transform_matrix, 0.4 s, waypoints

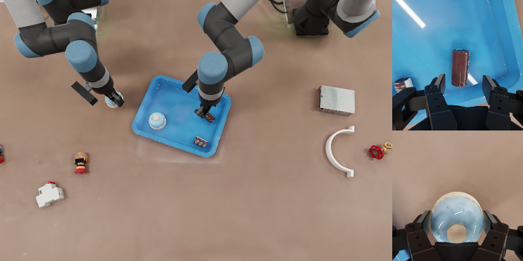R 375 -307 60, 0 0 -100, -67 -74 0, 62. L 439 57 86, 0 1 -100, -75 66 1, 48. Camera 797 14 949, -30 -1 -95, 2 100 -1
right matrix: 0.745 -0.668 0.002 0.375 -0.668 -0.745 -0.003 -0.307 0.003 0.001 -1.000 0.060; gripper: 0.062
left matrix: -0.657 -0.754 -0.002 0.439 -0.754 0.657 0.008 0.057 -0.005 0.006 -1.000 0.086; gripper: 0.048

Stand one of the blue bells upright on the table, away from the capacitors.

right matrix: 0.744 -0.668 0.003 0.374 -0.668 -0.744 -0.003 -0.312 0.004 0.000 -1.000 0.056; gripper: 0.022
left matrix: -0.668 -0.744 -0.001 0.439 -0.744 0.668 0.008 0.053 -0.005 0.006 -1.000 0.082
